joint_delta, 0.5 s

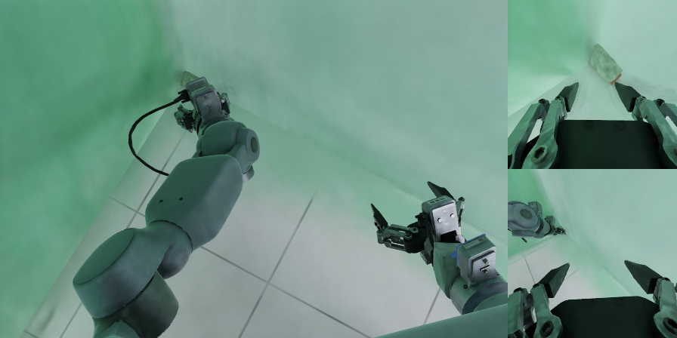R joints -114 72 29 122 13 -14 3, 302 -222 236, 81 11 -58, 14 -99 1, 101. L joints 25 -91 39 -27 -75 1 -34, 635 69 18, 66 12 -74, 18 -98 0, 67. Camera 116 67 1201, 28 -7 -96, -23 -97 0

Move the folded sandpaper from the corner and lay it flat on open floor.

L483498537523466494514499
